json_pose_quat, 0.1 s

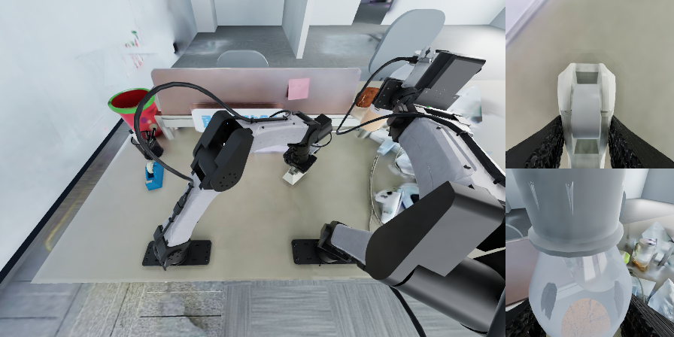R 366 -415 331, 90 -40 -18, -40 -91 1, 60. L 296 -188 50, 17 -19 -97, -71 -71 2, 42. Camera -77 -4 558, 59 0 -81, -1 -100 0
{"right": {"position": [0.366, -0.415, 0.331], "rotation": [0.134, 0.754, -0.157, 0.624], "gripper": 0.060}, "left": {"position": [0.296, -0.188, 0.050], "rotation": [0.057, 0.917, -0.377, 0.115], "gripper": 0.042}}

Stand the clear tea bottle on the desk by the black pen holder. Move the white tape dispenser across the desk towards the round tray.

{"right": {"position": [0.366, -0.417, 0.329], "rotation": [0.132, 0.754, -0.163, 0.623], "gripper": 0.020}, "left": {"position": [0.309, -0.197, 0.062], "rotation": [0.063, 0.913, -0.372, 0.155], "gripper": 0.000}}
